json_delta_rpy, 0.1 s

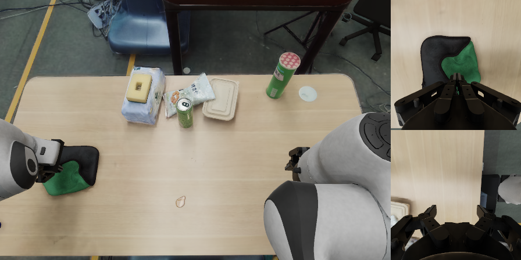R 332 -251 313, 1 0 -100, -100 -1 -1, 85. L 423 431 95, 1 1 -100, -100 1 -1, 1. Camera 220 -37 902, 40 2 -92, 2 -100 -1

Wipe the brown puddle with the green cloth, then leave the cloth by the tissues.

{"left": {"grip": 0.00}}
